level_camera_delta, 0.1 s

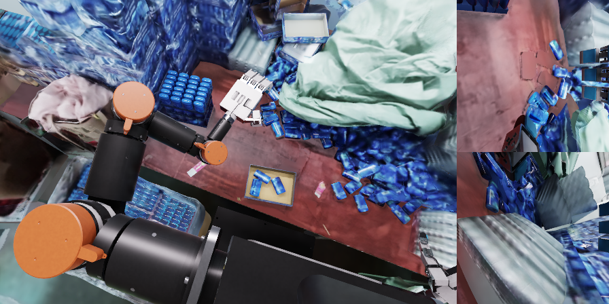R 664 793 -6, 23 61 76, -91 40 -5, 141, tips -101 -34 149, -164 -200 127, -134 -219 125, -105 -237 123. L 106 841 464, 10 98 18, 6 -18 98, 100, tips -102 48 144, -132 167 143, -104 184 142, -71 193 139. Camera 939, 0 95 33, 100 0 0

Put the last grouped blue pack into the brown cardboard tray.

Rt500500500m500500500 L482511547490474511506i499502500m499502500r499502500
